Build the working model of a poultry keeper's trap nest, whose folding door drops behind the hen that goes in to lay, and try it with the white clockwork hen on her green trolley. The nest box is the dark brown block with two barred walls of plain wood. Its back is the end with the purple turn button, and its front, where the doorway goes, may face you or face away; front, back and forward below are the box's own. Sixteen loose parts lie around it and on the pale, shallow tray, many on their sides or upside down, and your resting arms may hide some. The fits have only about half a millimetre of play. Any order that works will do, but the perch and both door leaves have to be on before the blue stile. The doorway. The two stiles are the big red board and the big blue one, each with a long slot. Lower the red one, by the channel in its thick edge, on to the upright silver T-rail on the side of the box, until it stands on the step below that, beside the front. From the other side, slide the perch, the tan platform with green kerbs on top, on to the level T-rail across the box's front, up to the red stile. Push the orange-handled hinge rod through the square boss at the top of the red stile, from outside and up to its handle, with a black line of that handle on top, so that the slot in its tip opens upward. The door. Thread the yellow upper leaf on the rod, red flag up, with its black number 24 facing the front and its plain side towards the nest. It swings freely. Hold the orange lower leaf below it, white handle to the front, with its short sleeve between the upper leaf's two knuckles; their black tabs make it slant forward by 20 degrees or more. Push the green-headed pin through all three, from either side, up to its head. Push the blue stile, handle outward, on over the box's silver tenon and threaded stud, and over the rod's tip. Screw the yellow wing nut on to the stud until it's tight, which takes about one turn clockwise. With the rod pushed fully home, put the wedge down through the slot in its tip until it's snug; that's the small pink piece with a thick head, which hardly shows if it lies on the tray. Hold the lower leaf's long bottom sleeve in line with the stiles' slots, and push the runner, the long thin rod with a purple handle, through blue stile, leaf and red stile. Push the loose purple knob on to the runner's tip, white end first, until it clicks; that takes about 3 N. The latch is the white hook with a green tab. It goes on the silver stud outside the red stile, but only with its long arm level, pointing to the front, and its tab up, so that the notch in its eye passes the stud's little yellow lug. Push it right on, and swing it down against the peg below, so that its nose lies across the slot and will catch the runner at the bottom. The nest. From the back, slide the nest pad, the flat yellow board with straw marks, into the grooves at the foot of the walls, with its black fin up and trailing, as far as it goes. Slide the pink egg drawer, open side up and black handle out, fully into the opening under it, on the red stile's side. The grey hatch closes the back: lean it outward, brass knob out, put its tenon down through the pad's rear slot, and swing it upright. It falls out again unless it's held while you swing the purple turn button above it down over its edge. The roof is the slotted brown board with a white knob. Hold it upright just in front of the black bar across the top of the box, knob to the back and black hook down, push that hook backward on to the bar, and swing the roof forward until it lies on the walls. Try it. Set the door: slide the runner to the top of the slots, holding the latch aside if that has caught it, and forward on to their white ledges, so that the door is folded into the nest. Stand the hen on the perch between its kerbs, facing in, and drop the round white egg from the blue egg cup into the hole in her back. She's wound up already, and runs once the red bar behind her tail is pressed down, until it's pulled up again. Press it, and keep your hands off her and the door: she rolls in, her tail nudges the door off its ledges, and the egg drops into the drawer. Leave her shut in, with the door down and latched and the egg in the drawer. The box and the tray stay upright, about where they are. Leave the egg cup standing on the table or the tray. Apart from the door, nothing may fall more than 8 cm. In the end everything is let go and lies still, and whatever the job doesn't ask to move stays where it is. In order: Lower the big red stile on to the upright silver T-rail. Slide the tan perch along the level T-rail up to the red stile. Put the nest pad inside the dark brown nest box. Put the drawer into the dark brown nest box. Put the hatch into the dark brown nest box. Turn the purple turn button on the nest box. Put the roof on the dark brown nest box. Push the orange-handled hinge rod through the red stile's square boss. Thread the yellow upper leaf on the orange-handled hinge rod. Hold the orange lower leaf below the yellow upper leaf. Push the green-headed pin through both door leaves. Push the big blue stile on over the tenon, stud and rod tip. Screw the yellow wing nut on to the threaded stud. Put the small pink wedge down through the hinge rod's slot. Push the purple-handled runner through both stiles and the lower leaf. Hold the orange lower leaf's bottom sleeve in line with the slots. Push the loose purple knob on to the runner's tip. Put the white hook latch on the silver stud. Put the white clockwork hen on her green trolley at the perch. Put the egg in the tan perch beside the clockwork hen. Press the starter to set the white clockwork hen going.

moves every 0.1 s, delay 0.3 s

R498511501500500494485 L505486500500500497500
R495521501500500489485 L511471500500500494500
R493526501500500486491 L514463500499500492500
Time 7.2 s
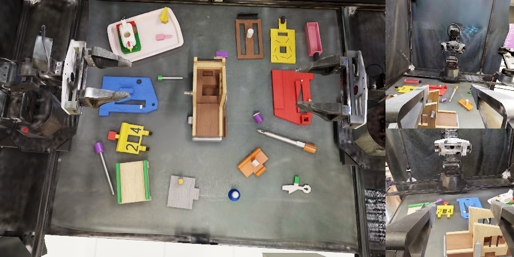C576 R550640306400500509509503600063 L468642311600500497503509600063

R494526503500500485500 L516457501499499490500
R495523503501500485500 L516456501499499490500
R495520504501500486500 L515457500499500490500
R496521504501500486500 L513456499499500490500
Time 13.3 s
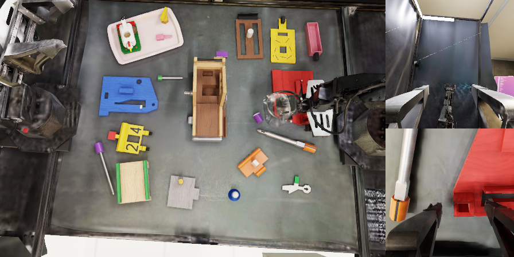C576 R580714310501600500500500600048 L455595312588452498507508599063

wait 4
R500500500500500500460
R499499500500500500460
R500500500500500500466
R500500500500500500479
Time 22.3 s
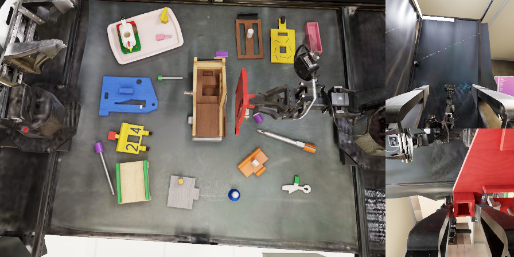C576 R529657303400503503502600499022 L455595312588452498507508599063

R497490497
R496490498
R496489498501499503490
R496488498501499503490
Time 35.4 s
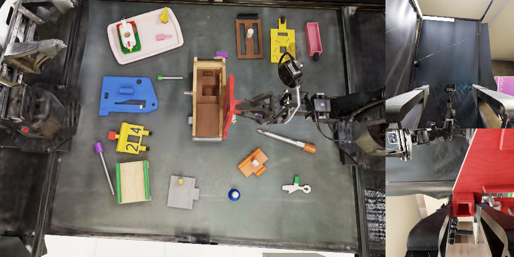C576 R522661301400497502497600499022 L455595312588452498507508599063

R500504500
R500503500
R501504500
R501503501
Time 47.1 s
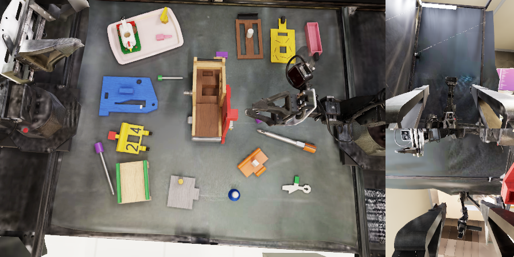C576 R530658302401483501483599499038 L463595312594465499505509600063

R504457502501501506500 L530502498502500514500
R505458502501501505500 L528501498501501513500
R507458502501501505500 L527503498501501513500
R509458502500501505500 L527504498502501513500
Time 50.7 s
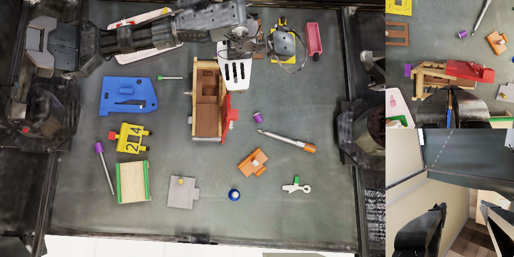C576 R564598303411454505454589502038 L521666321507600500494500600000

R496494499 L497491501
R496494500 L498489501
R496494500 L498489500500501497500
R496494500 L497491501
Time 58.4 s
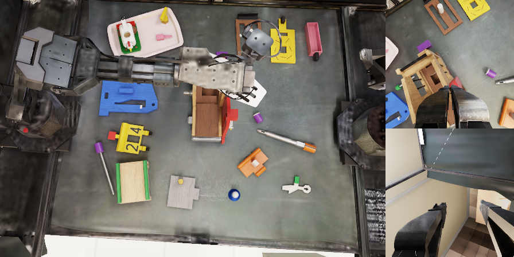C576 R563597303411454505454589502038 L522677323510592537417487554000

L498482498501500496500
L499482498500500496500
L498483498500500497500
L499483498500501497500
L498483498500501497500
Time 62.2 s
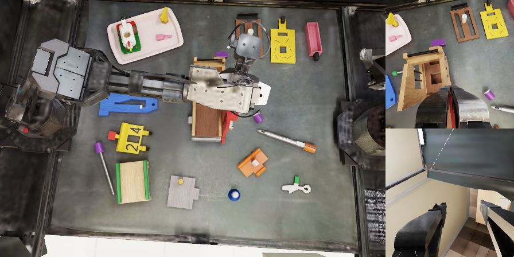C576 R563597303411454505454589502038 L522678324503585552402493517000

L499482498504492494500
L499481498504492494500
L500481498502495494500
L499481498501498495500
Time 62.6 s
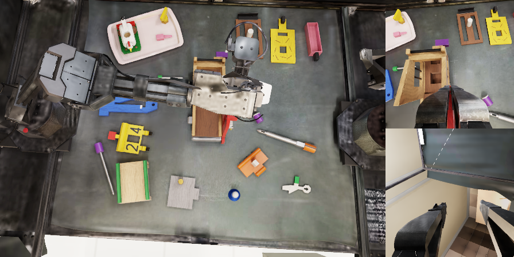C576 R563597303411454505454589502038 L522678324500583555400495507000

L499481498501500496500
L499481498501500496500
L499481499501500497500
L499481497500500496500
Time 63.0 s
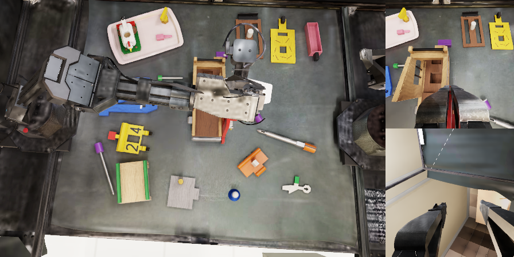C576 R563597303411454505454589502038 L522678324498582557400497502000

L499481498500500496500
L499481498500500496500
L499481497500500497500
L499481498500500497500
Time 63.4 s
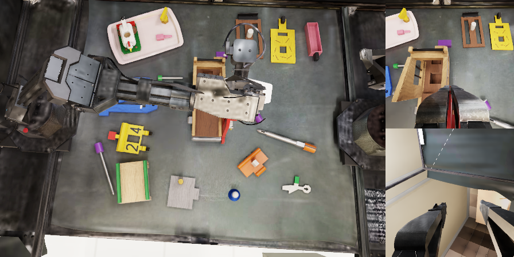C576 R563597303411454505454589502038 L522678324498582557400497502000

L499482498500501497500
L499481498500501496500
L498481498500501496500
L498482498500500497500
L498481498500500497500
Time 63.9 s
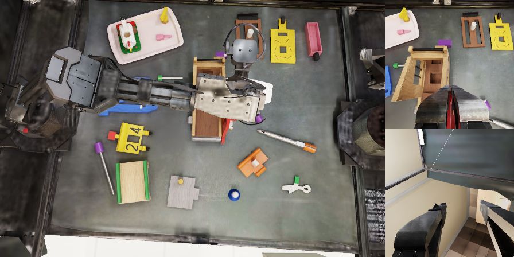C576 R563597303411454505454589502038 L522678324498582557400497501000

L498482498500500497500
L498481498500501496500
L498482498500500496500
L498481498500501497500
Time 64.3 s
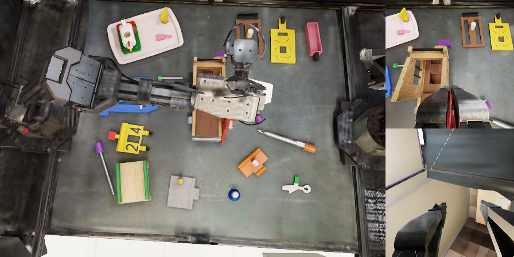C576 R563597303411454505454589502038 L522679324498582557400497502000

L497481497500501497500
L497481498500500497500
L497481498500500497500
L498481497500501496500
L498481497500501497500
L497481498500500497500
L497481497500500497500
L498481498500500497500
L498481497500501497500
L498482497500501497500
L498481498500501496500
L498481497500501496500
L498481498500500497500
L497481497
L498481496499500497500
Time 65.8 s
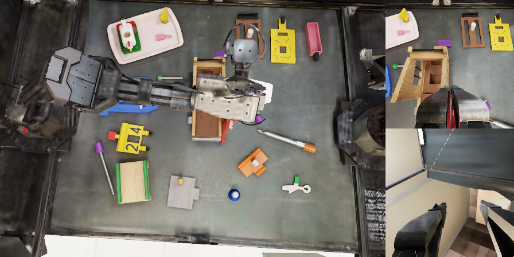C576 R563597303411454505454589502038 L523679324499582558400497502000

L499481498500501496500
L499482497500501496500
L498481497500501496500
L497481497500501497500
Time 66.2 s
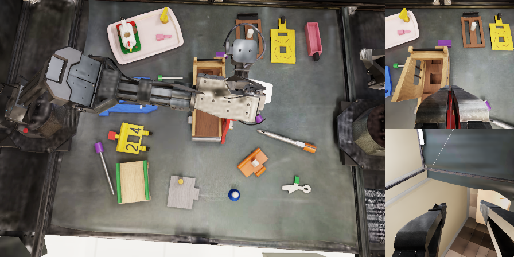C576 R563597303411454505454589502038 L522679324498582557400497501000

L497482498
L497481497500500497500
L497481497500500497500
L498481497500500497500
L498482498500501497500
L498482497500501497500
L498482498500501496500
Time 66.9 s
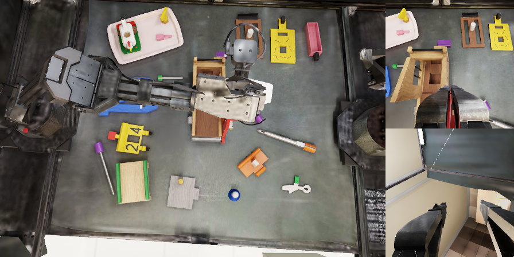C576 R563597303411454505454589502038 L522679324498582557400497501000

L498482498500500497500
L498482497500500497500
L498482497500500497500
L498482497500500496500
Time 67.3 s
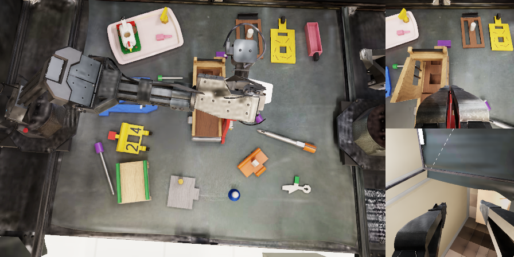C576 R563597303411454505454589502038 L523679324499582557400497502000

L498482497500501496500
L498482497500501497500
L497482497499500497500
L497482497499500497500
L498483497499500497500
L498483497499501497500
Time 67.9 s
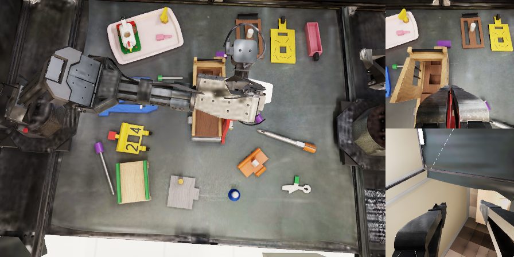C576 R563597303411454505454589502038 L523679324499582558400498502000

L498483497499501497500
L498483496499501497500
L497483496499500497500
L497483497499500497500
L497484497500500497500
L497483497499500497500
L497483497499500497500
L497483496499501497500
L497483497499501497500
L497484497
L497485497
L497484497
L497484497499500497500
L497484497
L497485497
L497485497
L497485497
L497485497
L497485496
L498485497500500497500
L497484497
L497485497
L497484497
L497484497499501497500
L497484497499501497500
L497485497
L497484496
L497485496
L497485496
L497485496
L497485496
L497485496
L498485497
L499486498
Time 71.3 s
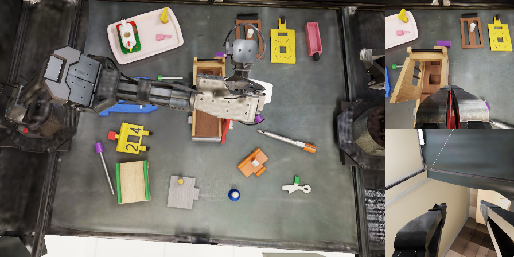C576 R563597303411454505454589502038 L523679324499582558400498502000

L499490500
L499491501
L499491502
L499491502
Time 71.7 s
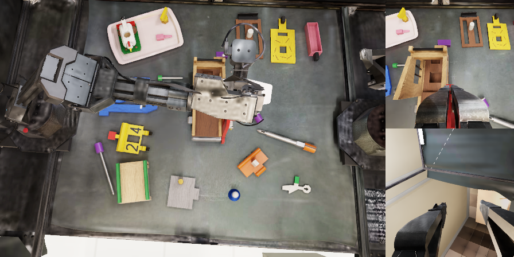C576 R563597303411454505454589502038 L522677323500582557400499503000

L500491501
L500491501
L500491501
R486505501501501494525 L497483498
R472512502503502488525 L494474494499500498500
R470511503502502488514 L493472493
R468511501502501487500 L487470488497501497500
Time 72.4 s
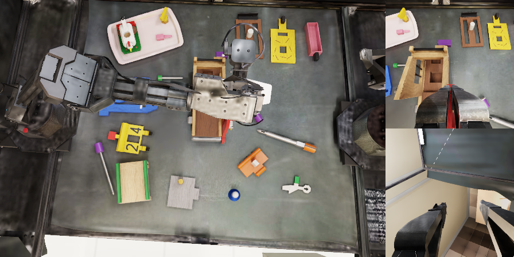C576 R562598303410456505456590503048 L522677323500582557400498502000

R467513501503500486500 L480470483496502496500
R470512500503500487500 L477472482496502497500
R471513500504500487500 L473477481496502497500
R470514499504500487500 L470481481496501498500
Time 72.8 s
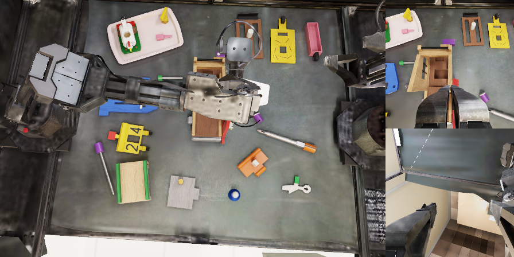C576 R550604304404472506472596507062 L517670318501584554400499503000

R471515499504500487500 L469482482496501498500
R470518497504499486500 L469489480494502498500
R470519497504498486500 L468494477493502498500
R474517497504498488500 L473499479494502498500
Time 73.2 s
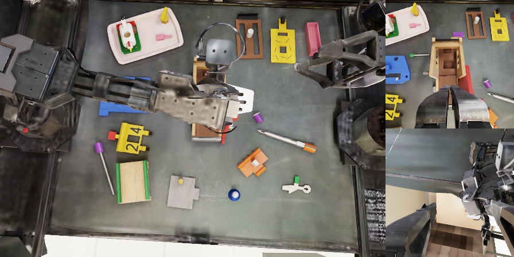C576 R540611305401489506489599512062 L508664311504587549400502505000

R476516496504497488500 L476506477494501498533
R476515496504497488500 L477512474493501499533
R476517495504496488500 L478515473493501499524
R477517494504496489500 L477517473492500499505
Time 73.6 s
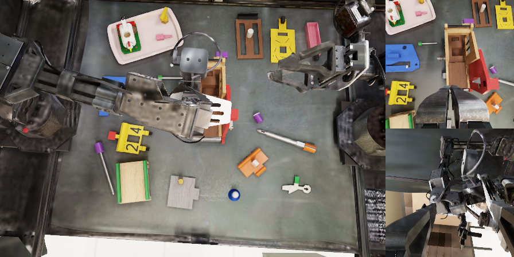C576 R530620304400506505507598517062 L498663302508590542400505507009

R478518494503495489500 L476518473492500500500
R479518493502495489500 L476518474492499500500
R480519493500495489500 L474518475492499501500
R480520493500496489500 L472519475492498501500
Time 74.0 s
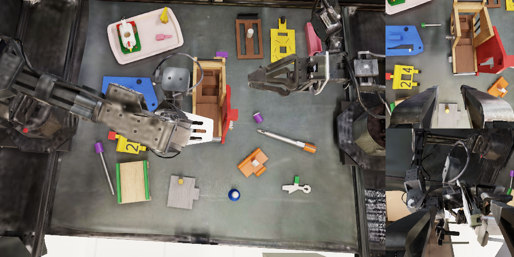C576 R521630303403523504523594525062 L491669291509594532401507507033

R481519494502496489500 L471519476492498501500
R483520494503496489500 L469519478493498502500
R483521492503495489500 L468520479493498502500
R484520491503494489500 L469520481493497502500
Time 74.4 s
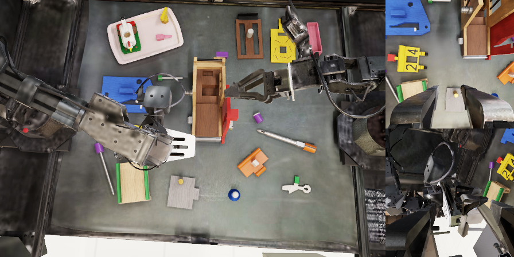C576 R514640301408539499537589528062 L482676282509597523400508504033

R485520490503493490500 L468519482493496503500
R486520489503493490500 L466519483493496503500
R486520489502494490500 L466519484493496503500
R491508491502495495500 L466519486494495504500
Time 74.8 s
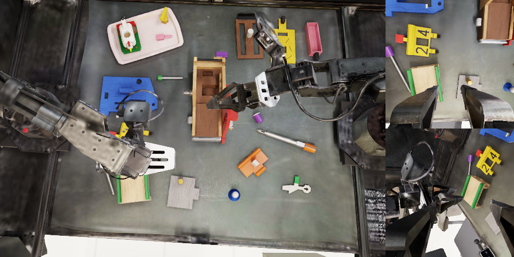C576 R509652299416554496549580535062 L471682274507599513400507500033

R496497493501497499500 L469518489495495504500
R498489495 L474517491496496504500
R499487495500499503500 L478514493496497503500
R499487495500499503500 L486511496498498502500
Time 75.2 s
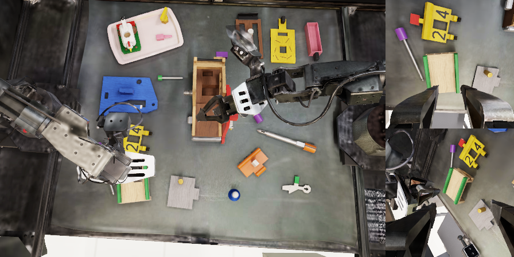C576 R506660298422563494556573539062 L460687268504600505400504494033

R499487495500499503500 L490511498499498502500
R499487496500499503500 L491513499500498502500
R499487496500499503500 L491513500500498502500
R499487496500499503500 L492512500
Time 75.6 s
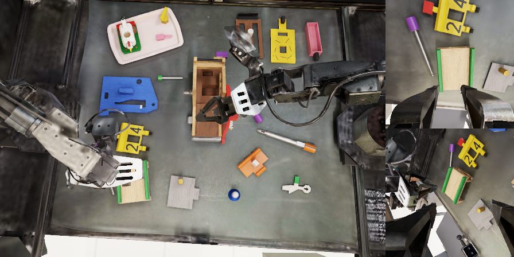C576 R506660298423563494556573539062 L454690266502600501400503492033

R499487496500499503500 L493511500500498502500
R499487496500499503500 L494510500
R499487496500499503500 L494510500
R499487496500499503500 L494510500
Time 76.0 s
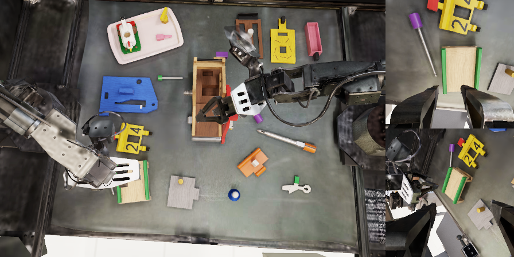C576 R506660298423563494556573539062 L452693265502600499401502490033

R499486496500499503500 L496507500
R500488497 L498506501
R500490498 L498504501
R500491498 L498505501
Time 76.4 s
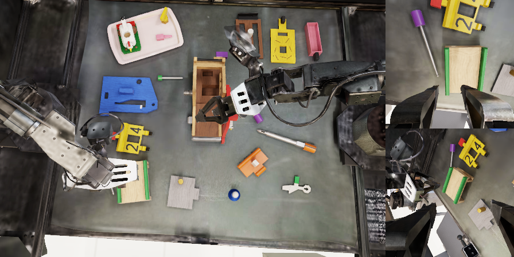C576 R505660297422563493556573539062 L451695265502600499401502489033

R500491499 L498505502
R501492498 L498505502
R501491498 L499504501
R501492498 L498504501
R501492498 L498504501
R501492499 L498504502
R500494498 L498505502
R500496499 L498504502
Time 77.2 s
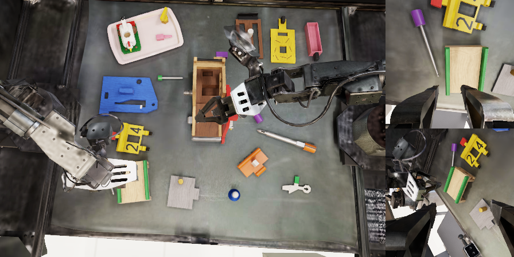C576 R505659297422562493555574539062 L451695265502600499401502489033

R500497499 L498504501
R500497500 L498505501
R500497499 L499505502
R500497500 L498504502
R500497499 L498504501
R500497500 L499505502
R500497500 L499505502
R500497499 L498505502
R500498499 L498504502
R500497500 L498504502
R500497500 L499505501
R500497500 L499505501
R500497500 L498504502
R500497500 L498509502501499503500
R500498500 L498514502501499503500
R500497500 L498519503501499503500
R500497500 L498520503501499503500
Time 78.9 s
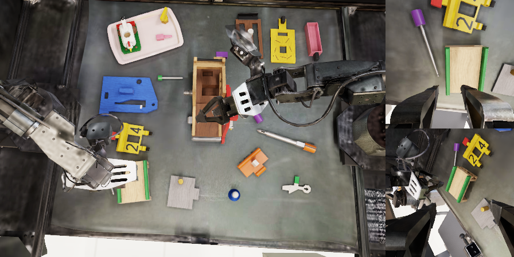C576 R505658296422562493554574540062 L451695264502600498401502489033

R500498500 L498520504502499503500
R500497500 L499518504502499502500
R500497500 L499517504502499502500
R500497500 L499517505502500502500
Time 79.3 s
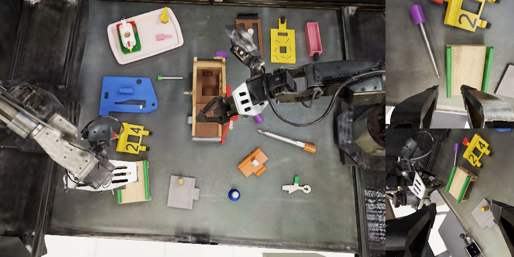C576 R505658296422562493554574540062 L450699264501600497401501489033

R500498500 L499516504502499503500
R500498500 L499516504502499503500
L498513505502500502500
R500497500 L498512504
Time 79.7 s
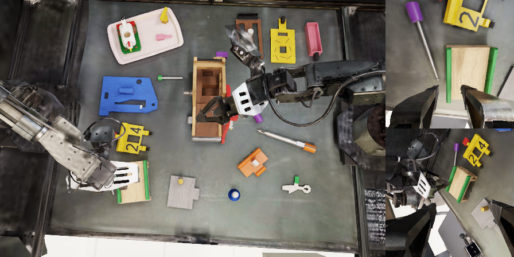C576 R505658296421562493554574540062 L450702264501600497401501489033

R500497500 L499512505502499502500
L499512505502499503500
L499512505502499503500
L499510504502499502500
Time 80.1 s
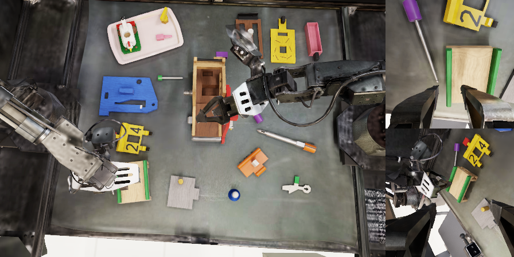C576 R505657296421561493554574540062 L450704264502600497401501489033

L498509505502500502500
L498508505502500502500
L499507504502499502500
L499507504502500502500
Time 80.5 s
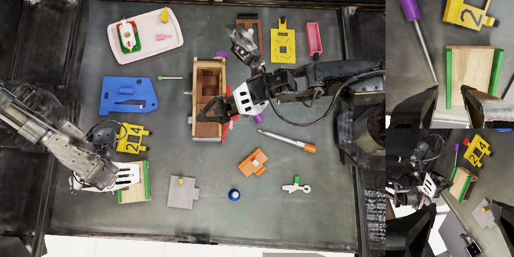C576 R505657297421561493554574540062 L450706264502600497401501489033

L499507504502500502500
L499507504502500502500
L498507504502499503500
L499507505502499503500
L498507505502499503500
L499506504502500502500
L498507505502500502500
L498507505502500502500
L499506504502500502500
L499506504502500502500
L499506504502499502500
L499506504502500502500
L499506504502500502500
L499506504502499502500
L498506504502499503500
L498506504502500502500
L499506504502499502500
L499506503
L500506503
L500505503
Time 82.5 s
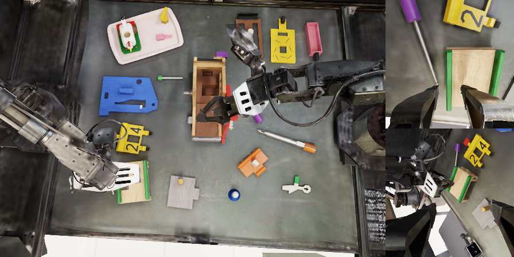C576 R505657296421561493554574540062 L450706264501600498401501489033

L499504504503499503500
L499502504503499503500
L500504503503499503500
L501507503
L502508503
L502509503
L502508503
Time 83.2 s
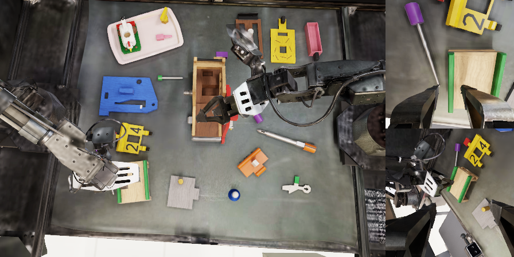C576 R505657296421561493554574540062 L449706265499600500401499489033

L501507503
L500507504
L500506504
L500507505
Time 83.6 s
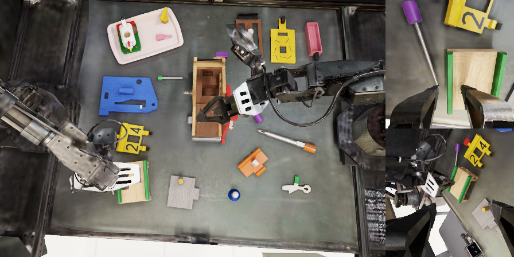C576 R505657296421561493554574540062 L450707265500600499401500489033

L500506504
L500506504
L500506504
L500506505
L500505503
L500502502
L499502502
L499502502
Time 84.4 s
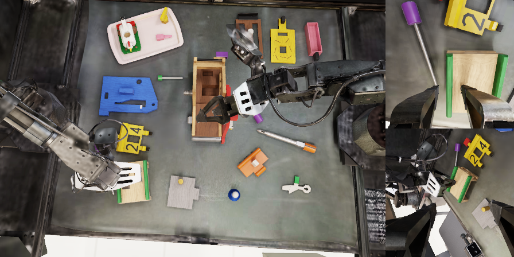C576 R505657296421561493554574540062 L450708265499600500401499488033

hold
L499502502
L499502502
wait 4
L500502501
L500502501
hold
L500495498499500499500
L500489495498501498500
L500492497
L501495496
L502499497
L501501498
hold
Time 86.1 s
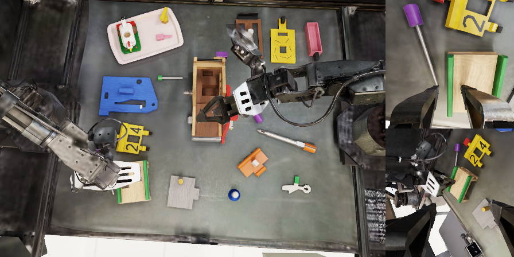C576 R505657296421561493554574540062 L450707265499600500401499488033

hold
hold
hold
hold
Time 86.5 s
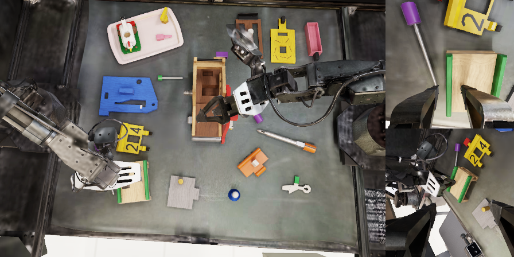C576 R505657296421561493554574540062 L450707265500600499401500488033

hold
hold
hold
hold
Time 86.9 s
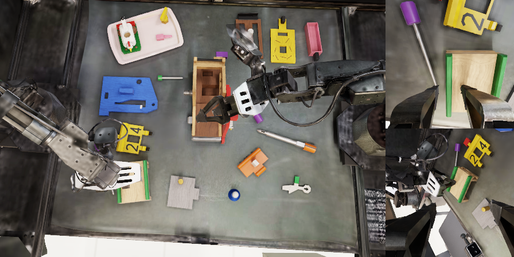C576 R505657296421561493554574540062 L450708265500600499401500488033

L500499499500500500467
L500500499500500500467
L500500499500500500481
L500500500500500500492
L500500500500499500492
L500500499500500500492
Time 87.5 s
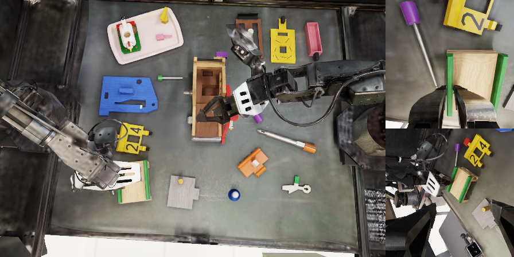C576 R505657296421561493554574540062 L450707265500600499401500488009

R502512489501499494500 L501490500
R503522479502498487500 L502481502
R502522478503497487500 L504480501
R504524478505498485500 L516479508499502499492
R506526480507500483500 L526479516499504499491
R504520485506500488500 L523484514
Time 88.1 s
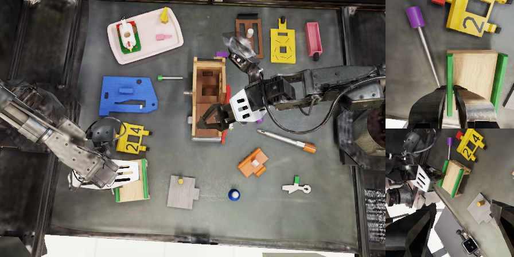C576 R507662291428569492561568541062 L449704266499600500401499489009

R504514489507500491500 L523490517500501498491
R504512493508503491500 L525494521500504498491
R505514493509504490500 L532496529500504498491
R505512492511504491500 L532501533500503499492
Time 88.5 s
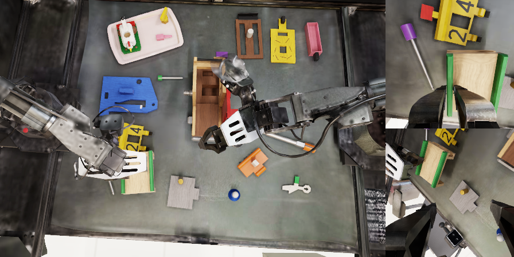C576 R509669285440580498571555545062 L455700272499600500400499494009

R504510494512505492500 L530504534500504499492
R503508497512506493500 L526505530500504499491
R502505497514508495500 L525507522
R501501498517510497500 L524509516501502499491
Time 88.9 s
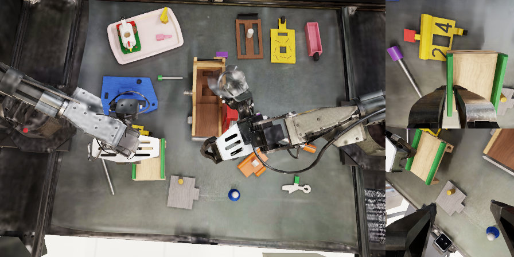C576 R511673283449585511579541546062 L463700283499600500400499500009

R503499498519511500500 L523508506
R505499498519511502500 L521507499
R513505499518510506500 L515503497
R519510501516508508500 L510500499
